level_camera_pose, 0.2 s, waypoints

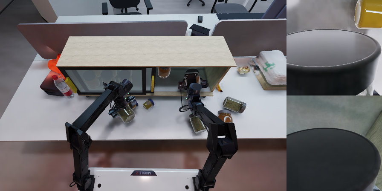R 306 711 560, 25 21 95, 93 -32 -17, 87. L -120 756 354, 5 100 0, 81 -4 59, 80. Camera 891, -1 85 52, 100 1 0
R576678390525521595593468483087 L470689339505600500581496559080

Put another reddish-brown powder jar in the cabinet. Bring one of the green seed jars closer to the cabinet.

R578670393527511596594475477064 L473689338506600500582495557058
